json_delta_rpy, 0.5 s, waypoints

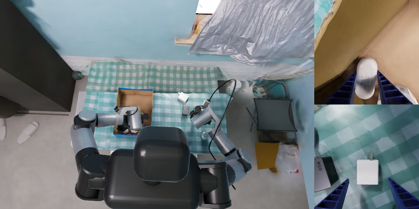R 361 -283 55, 31 -14 -94, -41 -91 0, 74. L 287 219 26, 4 40 -92, 67 -69 -27, 39. Camera 27 -12 1341, 30 1 -95, 3 -100 0

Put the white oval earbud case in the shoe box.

{"right": {"position": {"x": 5.8, "y": -1.0, "z": -31.4}, "rotation": {"roll": 0.1, "pitch": 0.4, "yaw": -2.8}, "grip": 0.71}, "left": {"position": {"x": 0.1, "y": 0.2, "z": -0.4}, "grip": 0.50}}
